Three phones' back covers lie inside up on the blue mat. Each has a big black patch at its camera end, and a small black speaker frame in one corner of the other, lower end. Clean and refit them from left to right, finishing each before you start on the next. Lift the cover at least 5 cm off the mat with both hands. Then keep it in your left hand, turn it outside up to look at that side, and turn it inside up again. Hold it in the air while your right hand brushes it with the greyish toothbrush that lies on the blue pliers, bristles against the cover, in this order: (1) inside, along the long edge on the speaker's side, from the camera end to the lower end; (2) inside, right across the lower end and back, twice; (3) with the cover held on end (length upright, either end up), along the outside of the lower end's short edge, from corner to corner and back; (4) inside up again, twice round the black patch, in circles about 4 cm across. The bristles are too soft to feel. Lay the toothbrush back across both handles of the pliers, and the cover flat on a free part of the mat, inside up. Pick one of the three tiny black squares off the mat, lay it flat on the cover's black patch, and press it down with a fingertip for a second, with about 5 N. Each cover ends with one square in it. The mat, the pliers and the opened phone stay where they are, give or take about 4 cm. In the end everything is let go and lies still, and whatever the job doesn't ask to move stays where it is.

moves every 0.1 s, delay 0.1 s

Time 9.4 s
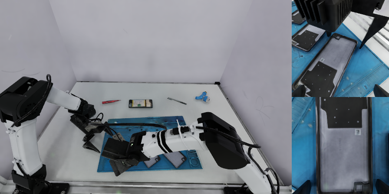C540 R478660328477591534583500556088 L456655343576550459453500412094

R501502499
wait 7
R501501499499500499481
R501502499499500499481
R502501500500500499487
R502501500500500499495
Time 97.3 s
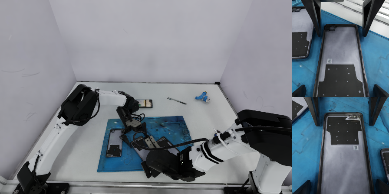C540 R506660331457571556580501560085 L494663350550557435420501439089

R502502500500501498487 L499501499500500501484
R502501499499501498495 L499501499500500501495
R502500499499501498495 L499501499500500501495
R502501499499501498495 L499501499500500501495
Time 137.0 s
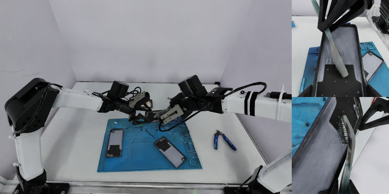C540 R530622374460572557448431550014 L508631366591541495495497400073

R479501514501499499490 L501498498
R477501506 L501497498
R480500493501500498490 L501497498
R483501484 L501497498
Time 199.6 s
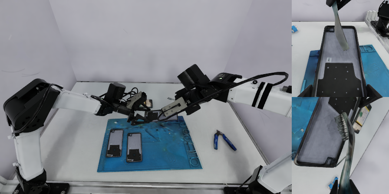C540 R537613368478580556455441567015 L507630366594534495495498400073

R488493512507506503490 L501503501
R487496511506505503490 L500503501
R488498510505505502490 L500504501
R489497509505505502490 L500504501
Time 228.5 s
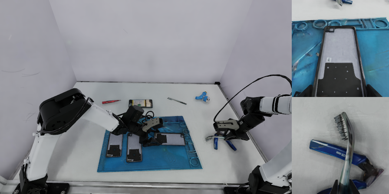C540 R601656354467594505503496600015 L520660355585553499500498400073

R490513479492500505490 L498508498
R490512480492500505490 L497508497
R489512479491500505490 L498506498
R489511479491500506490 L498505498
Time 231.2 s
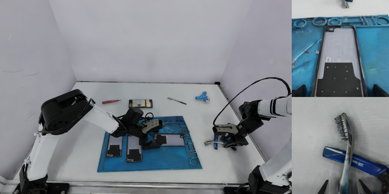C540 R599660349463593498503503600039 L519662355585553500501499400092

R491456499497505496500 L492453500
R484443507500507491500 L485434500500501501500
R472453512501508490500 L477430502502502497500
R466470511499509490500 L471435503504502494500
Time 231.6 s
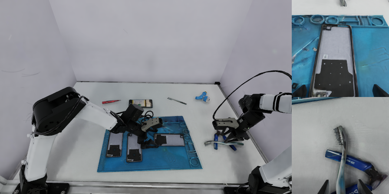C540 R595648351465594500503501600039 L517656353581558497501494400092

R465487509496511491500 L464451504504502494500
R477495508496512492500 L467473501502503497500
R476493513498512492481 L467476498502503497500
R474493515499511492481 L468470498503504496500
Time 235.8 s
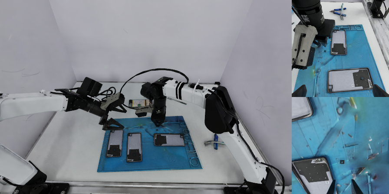C540 R517651372502600497519503598021 L479624355585553499500499400092

R501501501
hold
hold
hold
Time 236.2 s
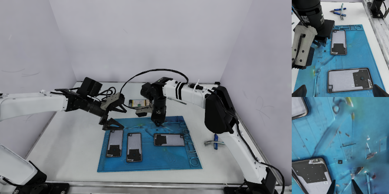C540 R518652372503600498520502598021 L479624355585553499500498400092

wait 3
R498510500500501501500
R496518500
R494524500501502502500
R492522502502503502500
R491516503502502503500
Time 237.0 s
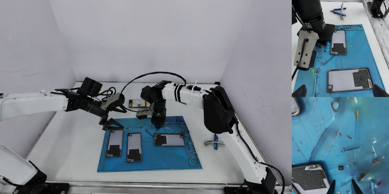C540 R518657372504600497522502598021 L479624355585553499500498400092

R491511503502501503500
R493509502
R495509500
R496507499
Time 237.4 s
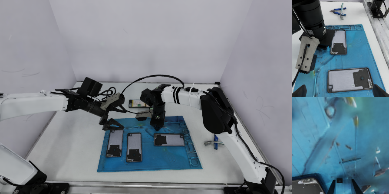C540 R517661372502600498523501597021 L479624355585553499500498400092

R498507497
R500509496499499500500
R501510495
R501510495
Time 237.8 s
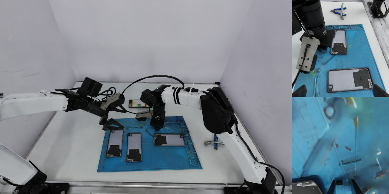C540 R517661372502600499523501597021 L479624355585553499500498400092

R500510495
R500510495
R500510495
R500510495
R500510495
R501510495
R500510495
R500510495
R500510495
R500510495
R500510495
R500510495
R498503499500500500500
R495495503501500502500
R495495503501500502485
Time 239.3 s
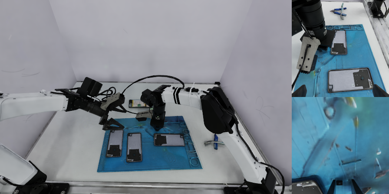C540 R517661372502600499523501597021 L479624355585553500500499400092

R495496503501499501485
R495496503501499501491
R495496503
R495496503
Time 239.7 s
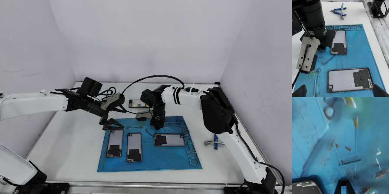C540 R517661372502600499523501597007 L479624355585553500500498400092

R495496503
R498489501500500501500
R501481500499500499500
R502470485500504501500
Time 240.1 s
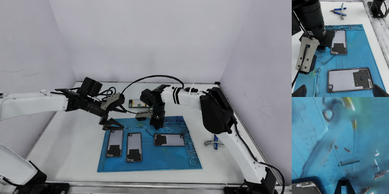C540 R517661373502600499523501597007 L479624355585553499500498400092

R503462471501507502500
R507473457501509502500
R505475455502508504500
R502481465504507506500
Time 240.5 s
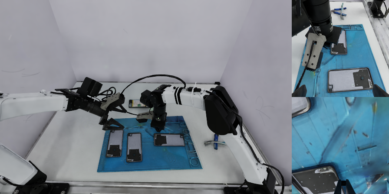C540 R519657364504600496527502596007 L479624355585553499500498400092

R500487480504507506500
R499498492503505505500
R498503499503504504500
R498504501502502504500
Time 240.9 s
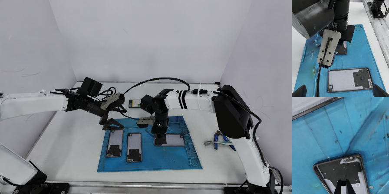C540 R519657357503600498530501595007 L479624355585553499500498400092

R499504500502501503500
R502503499501501502500
R504504497500501500500
R507504497
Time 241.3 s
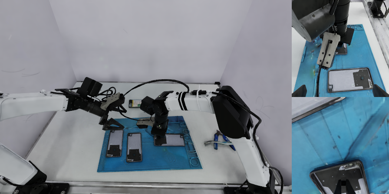C540 R518659357501600499531501595007 L479624355585553499500498400092

R507505497499501499500
R508506496
R507504496
R506504496
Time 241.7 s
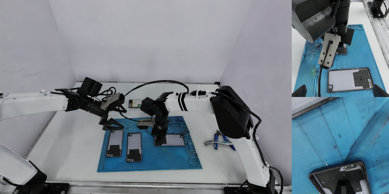C540 R519660357502600498531501595007 L479624355585553499500498400092

R506502497
R505501498
R505501498
R504501497
R504501497
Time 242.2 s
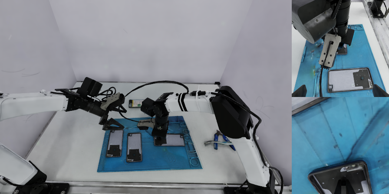C540 R519661356502600498531501595007 L479624355585553499500498400092

R504501498
R504501498
R504501498
R504501497
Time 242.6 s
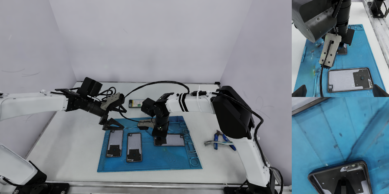C540 R519661356501600499531501595007 L479624355585553499500498400092

R504501497
R504501498
R503501498
R503500498
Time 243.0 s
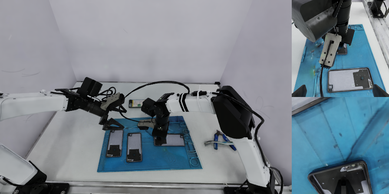C540 R519661356501600499531500595007 L479624355585553500500498400092

R503500499
R503500499
R503500499
R502500499
R502500499
R502500499
R502500499
R502500499
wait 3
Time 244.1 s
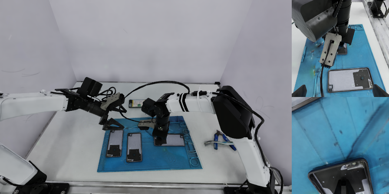C540 R520661356502600499531501595007 L479624355585553500500498400092

hold
hold
R499500501500500500512
R499500501500500500512
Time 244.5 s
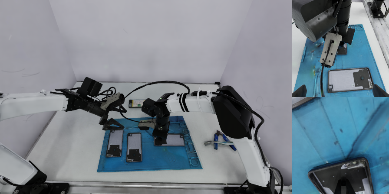C540 R520661356502600498531501595007 L479624355585553500500498400092

R498500501500500500510
R497500504
R496500504
R496500505
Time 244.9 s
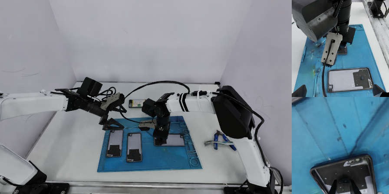C540 R521661355503600496531502595018 L479624355585553500500498400092

R494487506502500502500
R493474506503500503500
R490476505502500505500
R486481504501500507500
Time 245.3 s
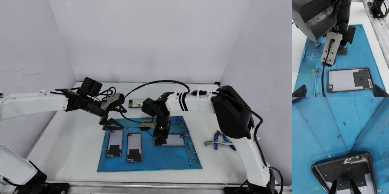C540 R521659355505600495532503595018 L479624355585553500500498400092

R488489502501500506500
R490493502501500505500
R492496501501500505500
R493499501501500504500
R494501500500500503500
R495504500
R495504500
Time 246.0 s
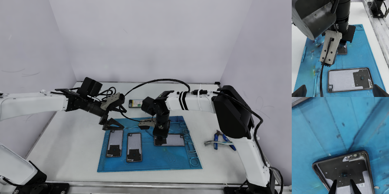C540 R521658355505600495532503595018 L479624355585553500500498400092

R495502500500500503500
R495501500501500504500
R495500500501500504500
R495500500501500504500
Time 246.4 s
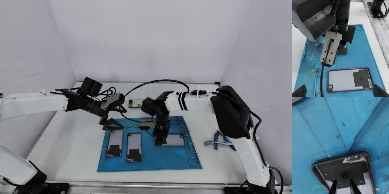C540 R521659355505600495532503595018 L479624355585553500500498400092

R494499501501500504500
R494498501501500504500
R494497500500500503500
R496496500
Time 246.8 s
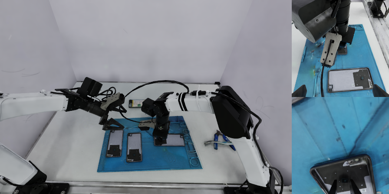C540 R521660355504600495532503595018 L479624355585553500500498400092

R497496500
R498496500
R498496501
R499496501
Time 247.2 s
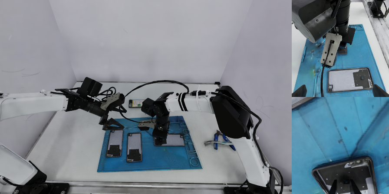C540 R520660355503600494532504595018 L479624355585553500500498400092

R499496501
R499496501
R499496501
R499496501
R499496501
R499496501
R496495502501500501489
R493494504502500501489
R493499504502500502493
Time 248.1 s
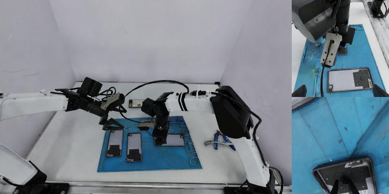C540 R520660355503600495532504595010 L479624355585553500500498400092

R494505503
R497509500
R500511499
R502513497
